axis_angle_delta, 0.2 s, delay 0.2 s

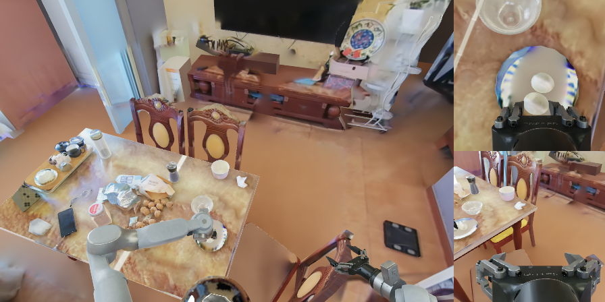R 299 -465 301, 75 31 -58, 38 -92 0, 102. L 478 46 47, 23 -7 -97, -5 -100 6, 44. Camera -50 -9 1263, 68 -4 -73, -4 -100 1

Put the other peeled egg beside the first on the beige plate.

left position: 0.3 -0.2 -1.2; rotation: 0.21 0.93 -0.31 0.1; gripper: 3.9
